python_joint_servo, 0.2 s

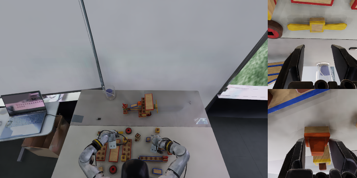R joints -82 -58 103 0 -35 0 50, 347 -179 21, 48 -18 -86, 38 92 1, 30. L joints -79 59 -72 8 49 -39 -51, 367 149 84, 51 1 -86, -1 100 1, 37. Camera -67 -1 1086, 65 -1 -76, -3 -100 -2
right.servo_j([-1.437, -1.016, 1.794, -0.006, -0.604, -0.005, 0.866])
right.gripper.move(0.030)
left.servo_j([-1.380, 1.031, -1.249, 0.136, 0.860, -0.682, -0.898])
left.gripper.move(0.037)

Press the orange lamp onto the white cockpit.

right.servo_j([-1.523, -1.107, 1.783, -0.146, -0.604, -0.079, 0.903])
right.gripper.move(0.000)
